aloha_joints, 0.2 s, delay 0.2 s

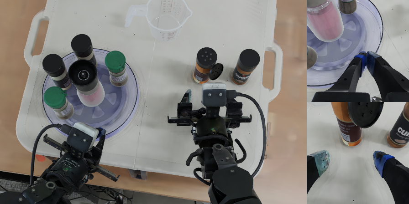R joints 13 14 -37 51 30 -10 7, 365 -107 37, 85 15 -51, 17 -99 -1, 60. L joints 9 -29 45 77 -31 16 -12, 243 93 47, 80 -29 -52, -34 -94 0, 0. Camera 58 -42 911, 29 5 -96, 16 -99 0
[0.158, -0.510, 0.779, 1.348, -0.537, 0.282, -0.207, 0.00, 0.233, 0.245, -0.652, 0.889, 0.522, -0.172, 0.120, 0.64]

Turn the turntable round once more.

[0.108, -0.448, 0.804, 1.314, -0.515, 0.308, -0.144, 0.00, 0.233, 0.245, -0.652, 0.889, 0.523, -0.172, 0.120, 0.65]
